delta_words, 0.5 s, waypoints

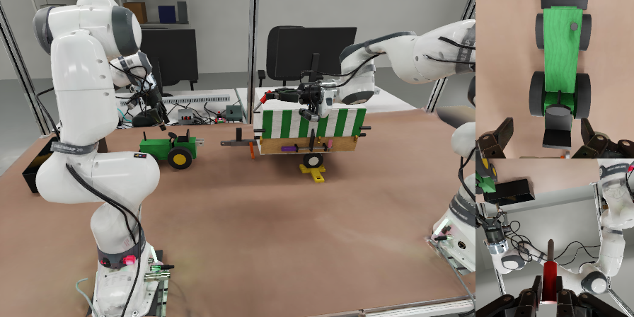R 109 317 915, -99 -1 -16, 16 -13 -98, 18. L -310 527 1106, 32 95 -4, -8 7 99, 82. Camera 723, 0 53 85, 100 -1 0

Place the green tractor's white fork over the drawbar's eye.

R close 18 L left 33 down 23 away 8 tipaway 3 cw 2 tipleft 4 open 2
